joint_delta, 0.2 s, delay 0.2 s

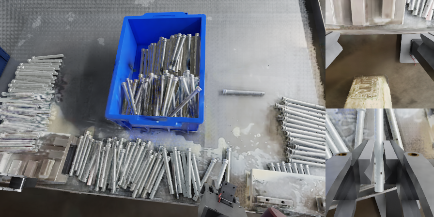R joints 162 -114 -121 -55 9 112 74, 361 -22 51, 35 -5 -94, -30 -95 -6, 10. L joints 35 46 -66 -115 -80 129 -68, 318 467 147, 2 -1 -100, -1 -100 1, 82. Camera 338 45 650, 36 16 -92, 12 -98 -12

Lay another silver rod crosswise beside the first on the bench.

R505513504490512505466490 L496499500504499502502500
